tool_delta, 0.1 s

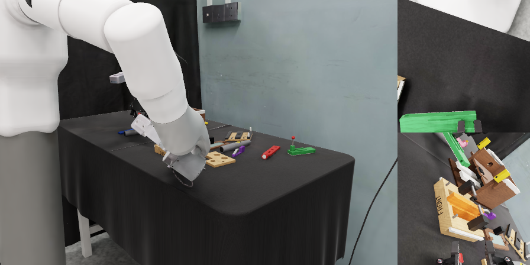R -66 296 934, -14 18 97, 60 -76 23, 30. L -218 273 1174, -10 98 -20, -88 0 48, 11. Camera 360, 0 26 97, 100 1 0

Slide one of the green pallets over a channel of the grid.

R497510508503510471499 L535483506504499476489
